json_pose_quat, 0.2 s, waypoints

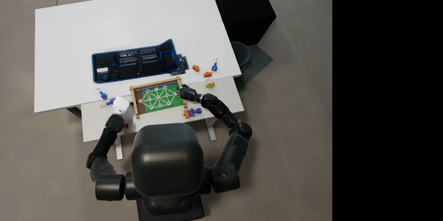R 532 -129 48, 75 16 -64, -16 99 6, 37, tips -33 85 168, -36 142 179, -33 94 115, -52 95 113, -70 99 108. L 421 233 68, 23 25 -94, 89 -44 10, 46, tips 3 83 165, 5 149 178, 14 99 112, 32 102 111, 50 107 111. Camera 25 -5 1151, 31 -2 -95, -8 -100 -1
{"right": {"position": [0.532, -0.129, 0.048], "rotation": [0.418, -0.059, 0.904, 0.063], "gripper": 0.037, "thumb": [-0.033, 0.085, 0.168], "index": [-0.036, 0.142, 0.179], "middle": [-0.033, 0.094, 0.115], "ring": [-0.052, 0.095, 0.113], "little": [-0.070, 0.099, 0.108]}, "left": {"position": [0.421, 0.233, 0.068], "rotation": [0.044, -0.833, -0.526, -0.166], "gripper": 0.046, "thumb": [0.003, 0.083, 0.165], "index": [0.005, 0.149, 0.178], "middle": [0.014, 0.099, 0.112], "ring": [0.032, 0.102, 0.111], "little": [0.050, 0.107, 0.111]}}

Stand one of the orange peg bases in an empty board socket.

{"right": {"gripper": 0.041}, "left": {"position": [0.431, 0.202, 0.087], "rotation": [-0.035, -0.857, -0.506, -0.093], "gripper": 0.000}}
